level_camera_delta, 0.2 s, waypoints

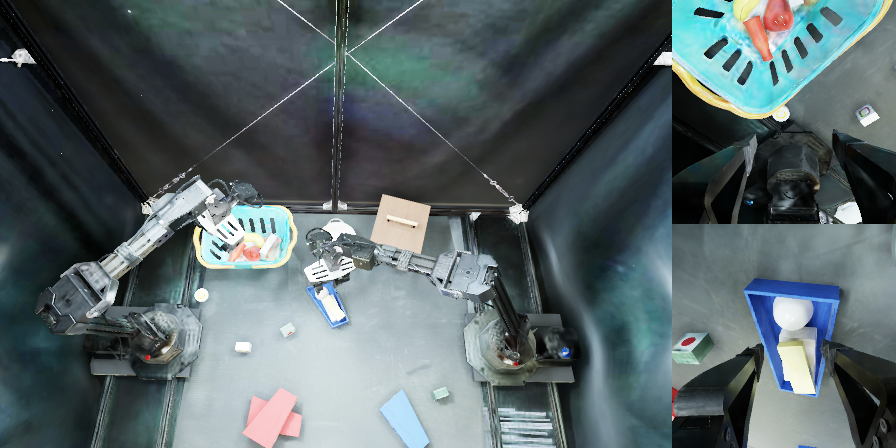R -9 1191 371, -20 96 -19, 88 26 39, 45. L -271 999 431, -2 100 -4, 74 -1 -67, 62. Camera 1252, 1 90 43, 100 -2 0

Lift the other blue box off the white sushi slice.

R494478441503465508499 L500500500500500500500
